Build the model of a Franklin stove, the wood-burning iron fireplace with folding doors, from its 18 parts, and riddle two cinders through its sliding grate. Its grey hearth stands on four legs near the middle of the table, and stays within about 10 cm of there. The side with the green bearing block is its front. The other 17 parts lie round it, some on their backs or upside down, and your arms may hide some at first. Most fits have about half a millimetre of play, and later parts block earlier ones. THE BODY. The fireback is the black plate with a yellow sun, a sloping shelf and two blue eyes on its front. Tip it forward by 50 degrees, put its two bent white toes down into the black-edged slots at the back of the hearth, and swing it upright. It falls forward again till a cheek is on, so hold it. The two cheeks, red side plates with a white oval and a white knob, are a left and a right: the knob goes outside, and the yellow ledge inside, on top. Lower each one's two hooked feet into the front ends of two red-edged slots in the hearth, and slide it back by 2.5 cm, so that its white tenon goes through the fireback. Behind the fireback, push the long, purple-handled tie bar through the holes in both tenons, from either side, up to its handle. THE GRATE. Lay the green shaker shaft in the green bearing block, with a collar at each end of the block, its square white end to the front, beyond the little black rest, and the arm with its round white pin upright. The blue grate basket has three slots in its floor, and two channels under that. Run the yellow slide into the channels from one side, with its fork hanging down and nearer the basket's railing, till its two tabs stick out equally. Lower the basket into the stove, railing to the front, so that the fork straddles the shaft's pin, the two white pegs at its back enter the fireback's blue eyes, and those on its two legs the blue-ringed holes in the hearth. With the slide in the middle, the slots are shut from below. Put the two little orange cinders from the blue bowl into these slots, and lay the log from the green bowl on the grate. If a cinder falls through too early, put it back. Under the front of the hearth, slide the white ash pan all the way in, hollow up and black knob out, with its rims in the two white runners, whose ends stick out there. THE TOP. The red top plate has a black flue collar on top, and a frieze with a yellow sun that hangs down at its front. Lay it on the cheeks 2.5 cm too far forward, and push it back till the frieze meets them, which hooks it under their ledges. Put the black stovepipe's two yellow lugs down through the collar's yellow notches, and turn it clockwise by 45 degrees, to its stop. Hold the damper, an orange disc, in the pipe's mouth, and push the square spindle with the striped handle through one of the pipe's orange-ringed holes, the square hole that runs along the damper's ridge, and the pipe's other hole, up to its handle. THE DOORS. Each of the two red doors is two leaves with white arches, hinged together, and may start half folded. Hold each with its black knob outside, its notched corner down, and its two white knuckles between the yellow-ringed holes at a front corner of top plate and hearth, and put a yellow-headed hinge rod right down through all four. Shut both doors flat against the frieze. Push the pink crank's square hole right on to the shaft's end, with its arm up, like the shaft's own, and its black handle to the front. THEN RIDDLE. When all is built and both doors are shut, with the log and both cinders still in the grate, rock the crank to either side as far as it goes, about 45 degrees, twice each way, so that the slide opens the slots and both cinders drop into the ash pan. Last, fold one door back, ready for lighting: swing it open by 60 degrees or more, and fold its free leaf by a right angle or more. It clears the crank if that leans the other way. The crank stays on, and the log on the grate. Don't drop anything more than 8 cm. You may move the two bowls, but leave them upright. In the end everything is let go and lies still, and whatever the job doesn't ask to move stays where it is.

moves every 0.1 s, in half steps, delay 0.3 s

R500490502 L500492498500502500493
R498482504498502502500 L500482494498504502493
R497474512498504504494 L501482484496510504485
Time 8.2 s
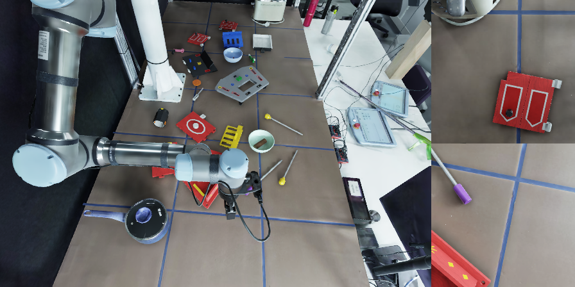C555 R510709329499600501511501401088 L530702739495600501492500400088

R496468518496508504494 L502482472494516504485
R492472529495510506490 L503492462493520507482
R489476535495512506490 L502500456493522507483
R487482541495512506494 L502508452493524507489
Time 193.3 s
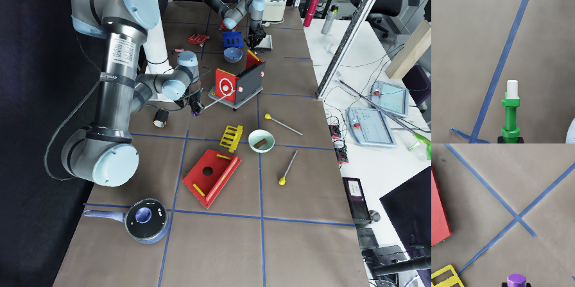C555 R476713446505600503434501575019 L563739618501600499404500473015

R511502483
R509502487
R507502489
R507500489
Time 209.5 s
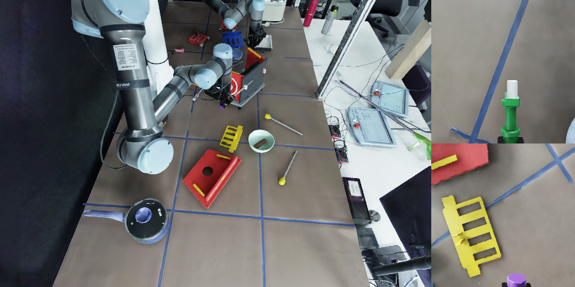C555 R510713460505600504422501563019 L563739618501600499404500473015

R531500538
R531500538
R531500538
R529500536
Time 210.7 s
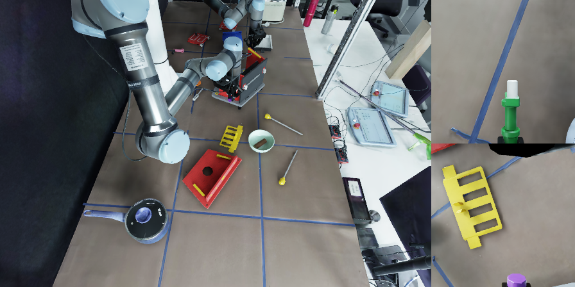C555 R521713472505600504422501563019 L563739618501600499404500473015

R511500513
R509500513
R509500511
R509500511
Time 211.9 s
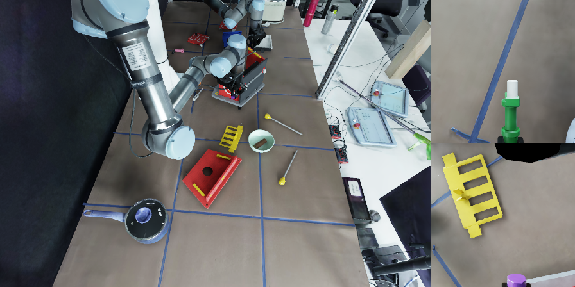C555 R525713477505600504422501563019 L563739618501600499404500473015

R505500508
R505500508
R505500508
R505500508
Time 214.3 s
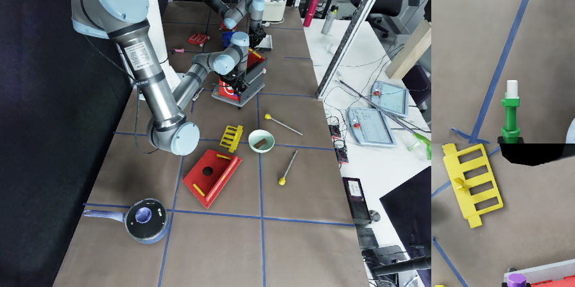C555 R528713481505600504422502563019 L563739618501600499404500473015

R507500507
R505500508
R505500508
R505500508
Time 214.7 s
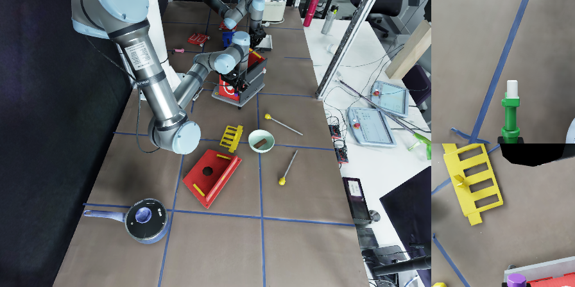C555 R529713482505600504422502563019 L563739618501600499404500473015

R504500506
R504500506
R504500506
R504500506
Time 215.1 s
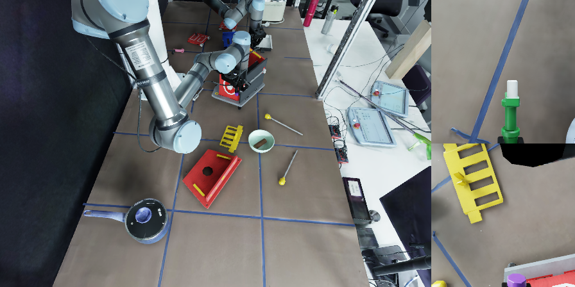C555 R530713483505600504422501563019 L563739618501600499404500473015

R502500506
R502500506
R504500506
R504500506
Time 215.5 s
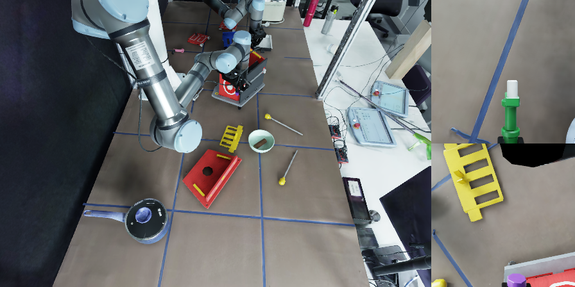C555 R531713484505600504422501563019 L563739618501600499404500473015

R504500506
R502500504
hold
hold
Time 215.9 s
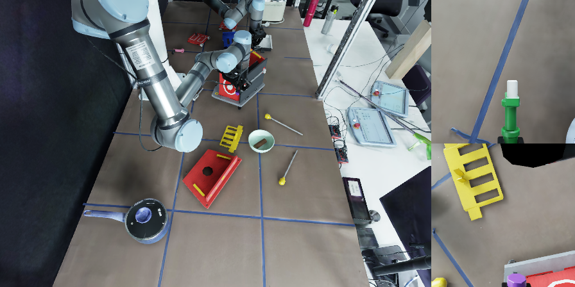C555 R531713484505600504422501563019 L563739618501600499404500473015

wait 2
R500500502500500500522 L498492496500498500490
R500500502500500500522 L496484494500496500490
R500500502500500500522 L489476487498494500490
R500500500500500500522 L484470479498494500490
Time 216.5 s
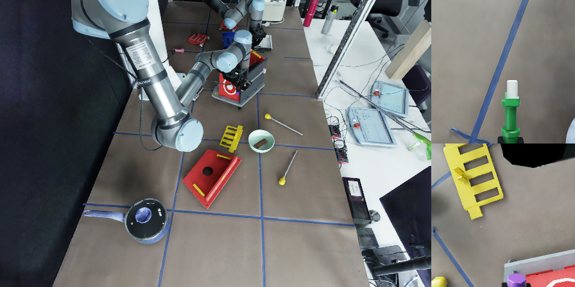C555 R531713485505600504422501563019 L563739618501600499404500473015

R500490498500500500518 L480472476496494500490
R498480498 L476474472496494500490
R498470496 L471478468
R498460498 L469480466
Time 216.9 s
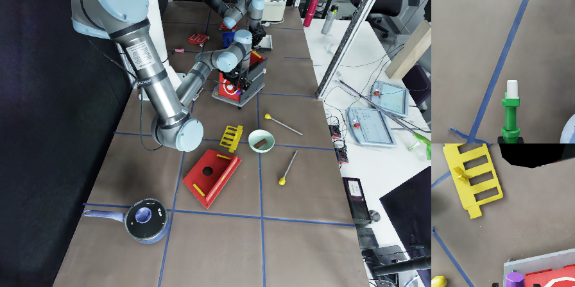C555 R532713485505600504422501563040 L562737616501600499404500471015

R500454496 L467482465496496500490
R500452496 L467482465
R500450496 L467484465496496500490
R498450496 L467484465494498500490
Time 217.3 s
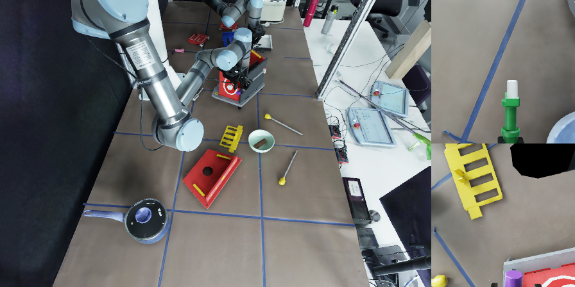C555 R531710485505600504422501563041 L559734613501600497405500469015

R495452490500506498500 L467486467494498500490
R493454485500512498500 L467488467494498499490
R488466475502516496500 L465488465494498499490
R485476467502520496500 L465488465494498499490
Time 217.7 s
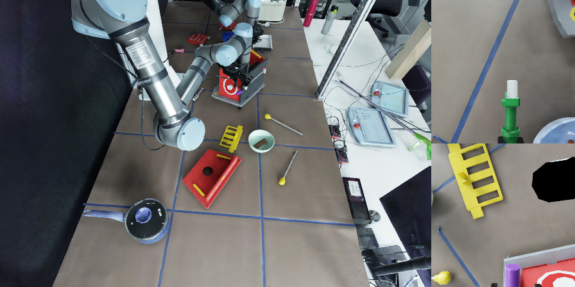C555 R531705485505600504422501563041 L556732609501600496405499468015

R485492461502520496500 L465490465494498499490
R484502457501520494500 L465490465494496499490
R486510457501518494500 L463490465494496499490
R486516457501518494500 L463490465494496499490
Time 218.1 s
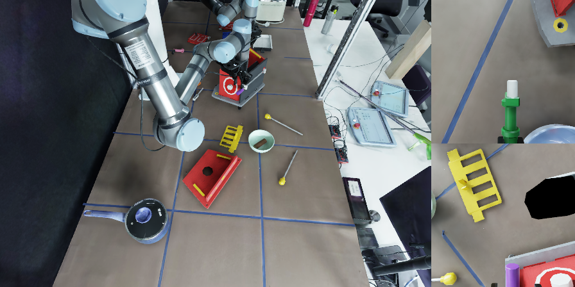C555 R529700482506600504426502567041 L552731604501600493406499467015

R484518457501518494500 L463490465494496499490
R483520459501518494500 L463492465494496499490
R485522459501518494500 L463492465494496499490
R487524459502516496500 L463492465494494499490
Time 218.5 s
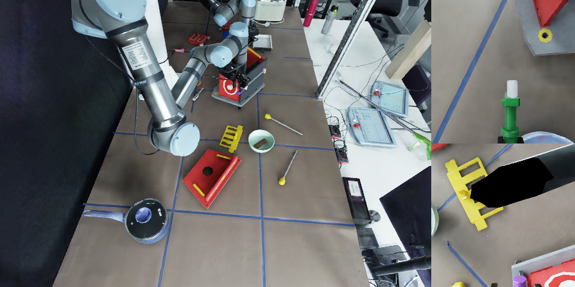C555 R528701477509600504432503573041 L547729600502600491406498466015

R489526459504516496500 L465494465496492498490
R489528461504516496500 L465494463496492498490
R491528461504516496500 L465494463496492498490
R491528461502516498500 L463494463498490500490
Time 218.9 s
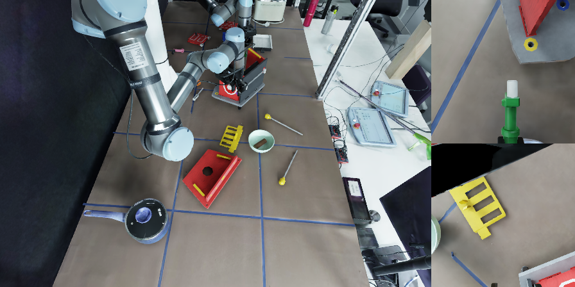C555 R526704473511599504437504578041 L543728596503599488407498464015

R491528461502518498500 L463494465498490500490
R491528461502516498500 L463494465498490500490
R491528461502518500500 L467494463498490500490
R493528460500518500500 L469494460500488500490
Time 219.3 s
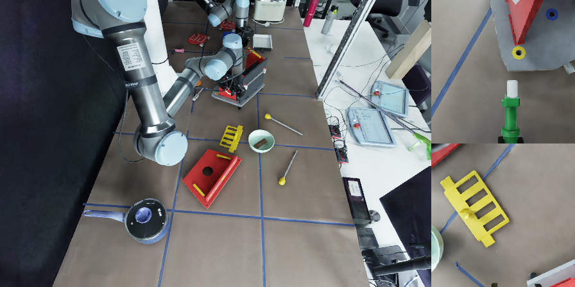C555 R525707468513599505443504582041 L539728592504599487408498460015

R493528460500520502500 L468494458500486500490
R495530458500520504500 L470494458502486500490
R497530458500522504500 L470494458502484500490
R497530458500522504500 L470494458502484500490
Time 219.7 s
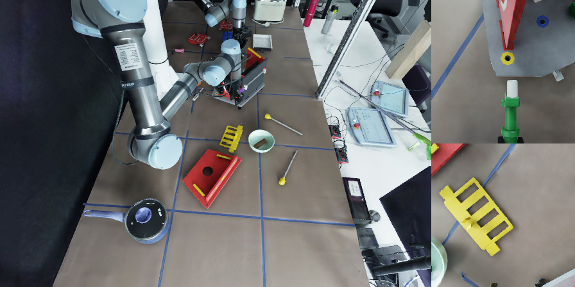C555 R524710463513599504449503586041 L535727588504599487410498456015

R498530456499524506500 L472494456502484500490
R498530456499524506500 L474494456504484502490
R498530456499526508500 L476496454504484502490
R501530458499528508500 L478496454504486502490
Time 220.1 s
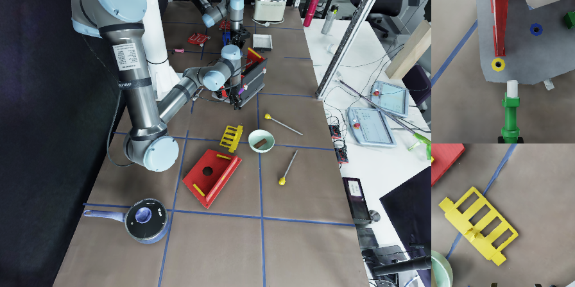C555 R524714459512599503456502590041 L532727583505599488413498451015

R501530458499530508500 L480496453504486502490
R501530458499532506500 L482496453504486502490
R501530458499534506500 L484496451504486502490
R503530458498536504500 L484496451506486503490
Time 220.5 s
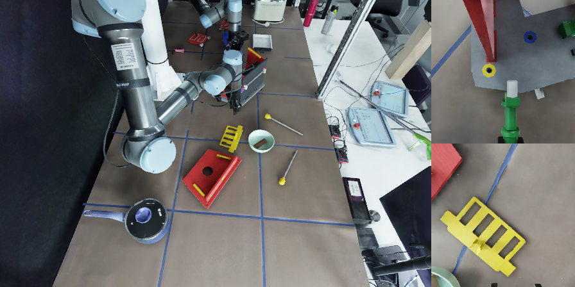C555 R523717455510600502464502593041 L529726578505599490416498446015

R503530458498540502500 L486498453506488503490
R503530458498542500500 L488496451506488503490
R505532457498544498500 L488498453504490504490
R505532457500546494500 L490498451504490504490
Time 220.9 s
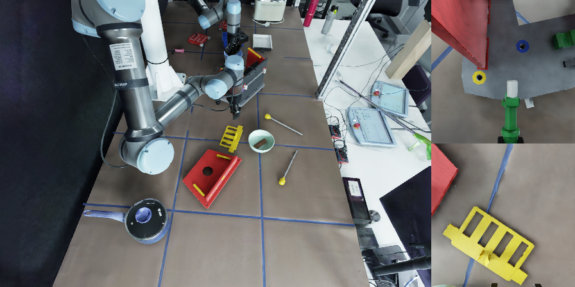C555 R523721449507600500479501598041 L527726572505600492420499440015

R505534459499550492500 L490498451504490504490
R505534461501552490500 L492498450504492504490
R503538466501554490500 L492498450502492504490
R504540470501554490500 L494498450502492504490
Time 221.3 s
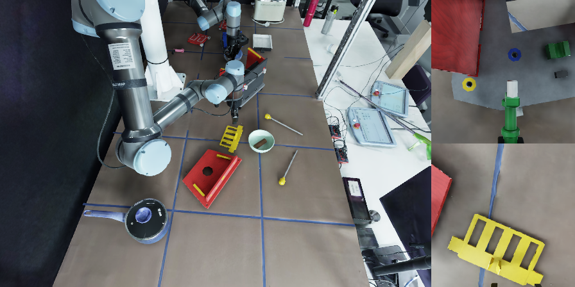C555 R524725445507600498497502600041 L525725566503600494423499437015

R504538476501548490500 L494498450502492504490
R504534482501542492500 L494498450502492504490
R503524488501528494500 L494498450502492502490
R501516492502518498500 L494500450502494502490
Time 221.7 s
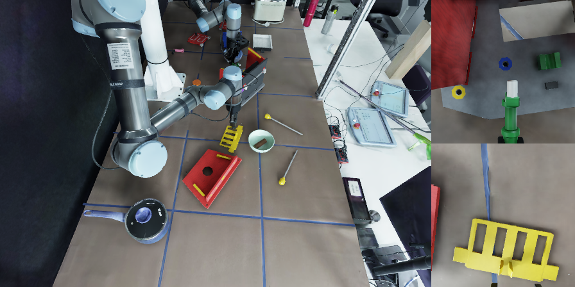C555 R524729441511599497519501598041 L525725561502600495425499434015

R500510494500510498500 L494500448502494502490
R500506496 L496500448502494502490
R500504496 L496500448502494504490
R500502496 L496500450502494504490
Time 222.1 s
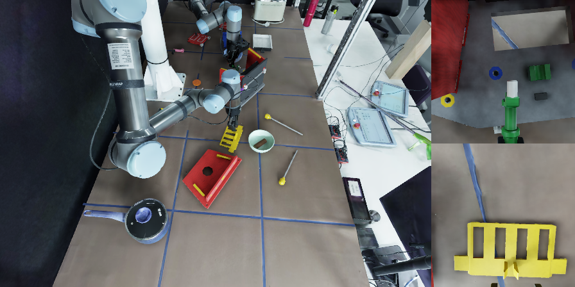C555 R525732439513599496532499595041 L524725555501600496427498432015

R498502498 L496500452502494504490
L496500454502494502490
L495500462502494502490
L495502464
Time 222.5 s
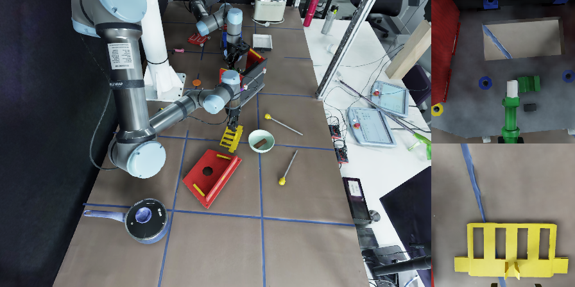C555 R525733439513599496534500594041 L524725549500600497429498430015

L497504468500494502490
L497504468
L498504474
L498506476500496500490
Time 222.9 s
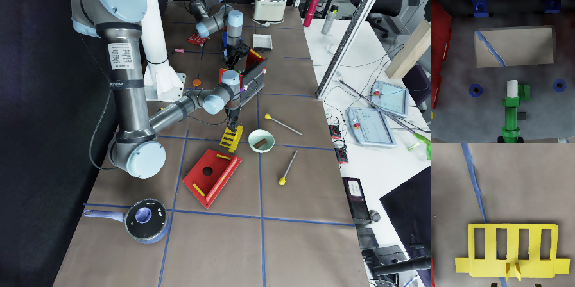C555 R525733439513599495534500594041 L523725544499600498430498428015

L498508478
L498512480500496500490
L499512482
L499510486500496500490
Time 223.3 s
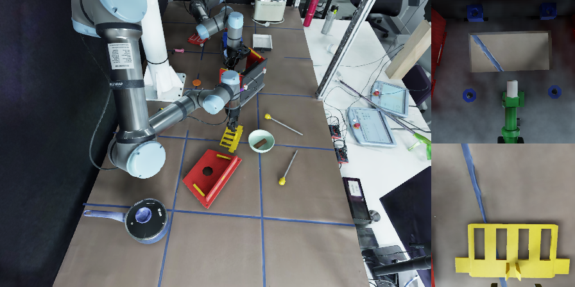C555 R525733439513599495534500594041 L523725541499600498432498427015

L499512490
L499512492
L500512494
L498512496
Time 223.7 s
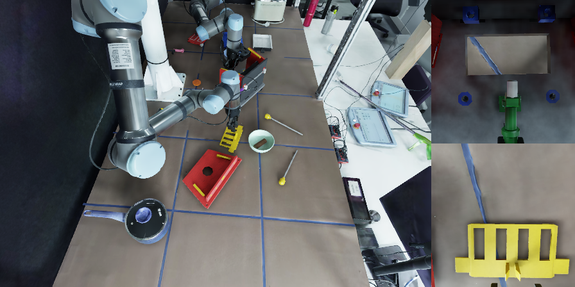C555 R525733439513599495534500594041 L523727539499600498433498426015

L498510496
L498510496
L500510498
L500510498
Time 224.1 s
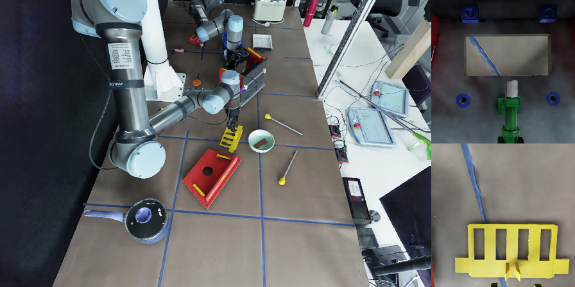C555 R525733439513599495534500594041 L523728539499600498434498425015

L500510500
L500510500
L498510500
L498510500
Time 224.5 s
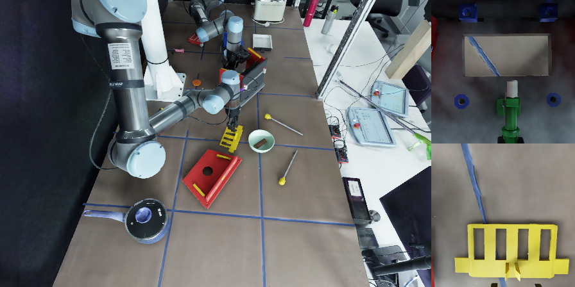C555 R525733439513599496534500594041 L523729538499600498434498425015

L498512500
L498512502
L500512502
L500510502
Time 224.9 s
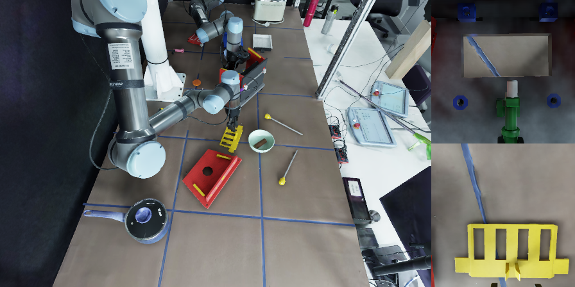C555 R525733439513599496534500594041 L523730538499600498433498425015

L500508502
L498506500
L498506500
L498504500
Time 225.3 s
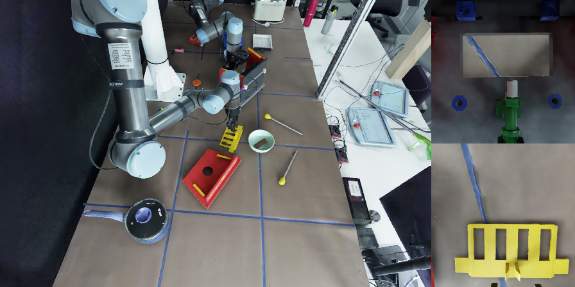C555 R525733439513599496534500594041 L523731538499600498433498425015

hold
hold
hold
hold
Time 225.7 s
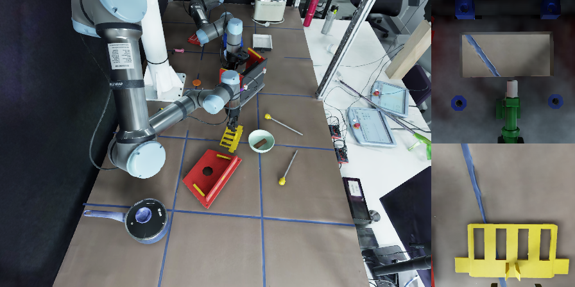C555 R525733439513599496534500594041 L523731538499600498433498425015

hold
R502512498 L500504500
R504524498 L500510500
R506536498 L500514500498498498490
R504538500 L500516500
R502542500 L500516500
R502544500 L500514500
R504546500 L500514500
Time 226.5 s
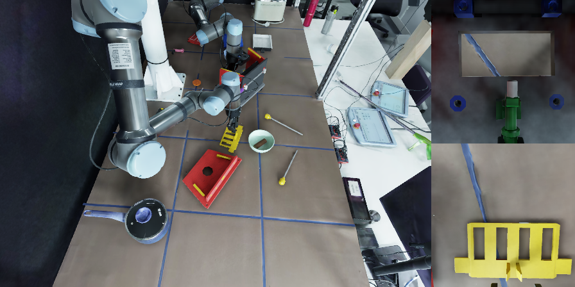C555 R525735438514599495534500594041 L523732538499600498434498425015

R504548502 L500514500
R504550502 L500512500
R504548502 L500512500
R504546500 L500512500
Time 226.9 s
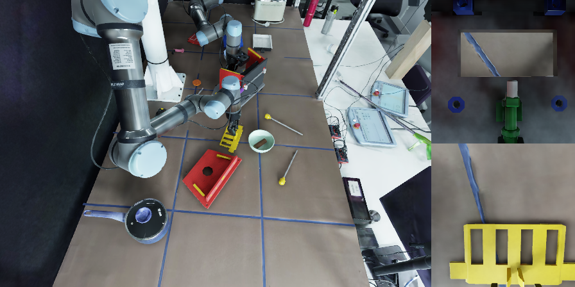C555 R526740438514599495534500594041 L523734538500600497434498425015

R504544500 L500512500
R502540500 L500512500
R502536502 L500512500
R500526502 L500512500
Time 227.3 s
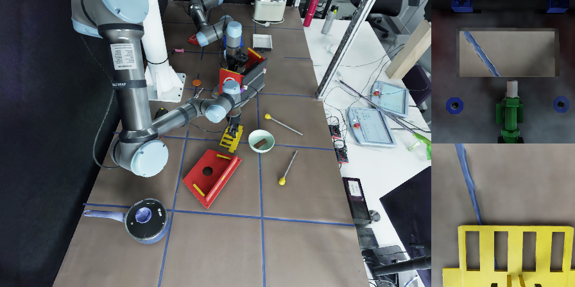C555 R527746438514599495534500594041 L523736538500600497434498425015

R500516502 L498512500
R498510502500500500460 L498508500
R498506502500500500460 L498506500
R498504502500500500460 L500504502
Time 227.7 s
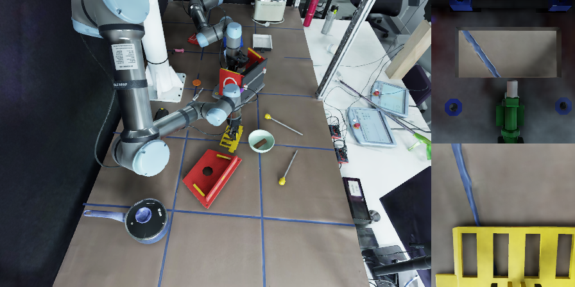C555 R527750438514599495534500594041 L523737538500600497434498425015

R498502502
R498502502500500500471
R496498502500500502478
R496498502500500502478
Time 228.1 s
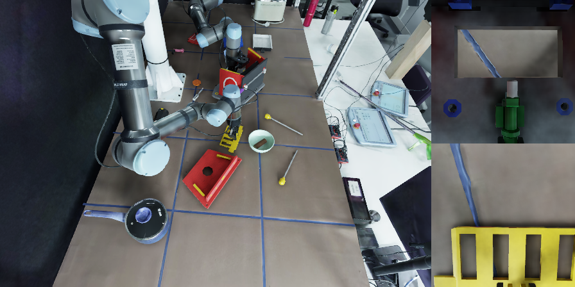C555 R527750438514599495534500594026 L523738538500600497434498425015

R496498502500500502478
R496498502
R498498500
hold
hold
